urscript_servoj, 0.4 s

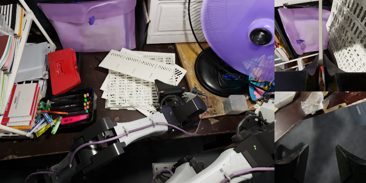R joints -64 51 48 -40 -2 -36, 101 -470 194, 35 -65 -68, -54 -73 42, 54. L joints -68 131 95 -10 -66 47, 341 -164 134, 95 8 -29, -29 -2 -96, 5. Camera 29 -64 821, 37 -2 -93, -5 -100 0
servoj([-1.1122, 0.8887, 0.8319, -0.6937, -0.0286, -0.6354]) # right
rq_move(96) # right
servoj([-1.1837, 2.2851, 1.6637, -0.1740, -1.1504, 0.8280]) # left
rq_move(242) # left

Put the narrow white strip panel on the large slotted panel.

rq_move(95) # right
servoj([-1.1880, 2.3006, 1.6824, -0.1990, -1.1738, 0.8178]) # left
rq_move(255) # left
